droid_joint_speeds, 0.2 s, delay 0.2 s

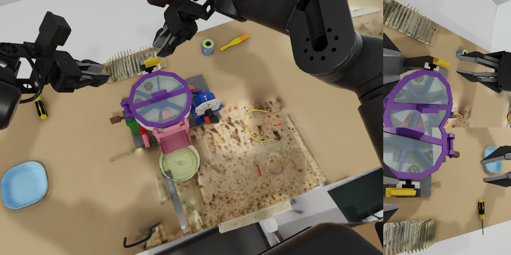R joints 82 -169 -42 -37 -85 -2 61, 630 -62 230, 4 63 -78, 100 -5 1, 27. L joints -79 40 -76 -74 41 31 -55, 593 112 259, 15 -69 -71, -98 -21 0, 26. Camera 167 39 822, 33 -14 -93, -38 -92 0

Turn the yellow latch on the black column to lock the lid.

[0.01, 0.00, 0.00, 0.01, 0.00, -0.01, 0.00, 0.75, 0.00, 0.00, 0.00, 0.00, 0.00, 0.00, 0.00, 0.76]
